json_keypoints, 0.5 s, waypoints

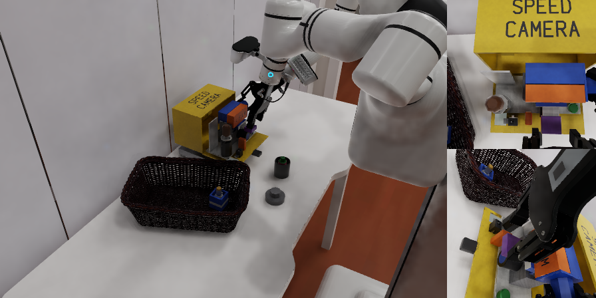R 432 -147 145, 56 62 -55, 71 -2 70, 28. L 363 -86 146, 24 -1 -97, -4 -100 0, 45. Camera -50 783 731, 42 -70 -58, -86 -51 0
{"right": {"points": [365.0, -220.8, 211.4, 415.1, -146.5, 128.1, 449.3, -147.4, 161.6]}, "left": {"points": [333.7, -85.4, 262.4, 361.3, -118.9, 145.9, 363.9, -53.9, 146.0]}}

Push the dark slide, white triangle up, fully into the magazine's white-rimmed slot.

{"right": {"points": [364.9, -220.9, 211.2, 425.0, -146.8, 137.7, 439.3, -147.2, 151.7]}, "left": {"points": [343.4, -85.6, 240.3, 371.6, -119.3, 124.1, 374.2, -55.2, 123.9]}}
